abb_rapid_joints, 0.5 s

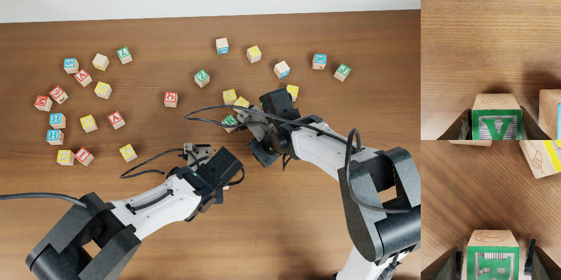R joints 18 108 59 -23 -7 -21, 355 -109 18, 23 21 -95, 65 -76 -1, 47. L joints -46 102 50 -26 -15 -44, 259 41 22, 33 3 -94, 2 -100 -2, 29. Camera 32 18 912, 36 0 -93, -3 -100 -1
T_ROB_R: MoveAbsJ [18.2,108.3,58.7,-23.4,-6.5,-21.0], vmax, fine, tool0;
T_ROB_R: g_MoveTo 46.6;
T_ROB_L: MoveAbsJ [-45.9,101.7,50.3,-26.0,-15.4,-44.1], vmax, fine, tool0;
T_ROB_L: g_MoveTo 29.4;

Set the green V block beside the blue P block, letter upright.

T_ROB_R: MoveAbsJ [18.2,108.4,58.7,-23.3,-6.5,-21.0], vmax, fine, tool0;
T_ROB_R: g_MoveTo 46.1;
T_ROB_L: MoveAbsJ [-45.9,102.7,51.6,-25.9,-14.9,-44.3], vmax, fine, tool0;
T_ROB_L: g_MoveTo 15.8;
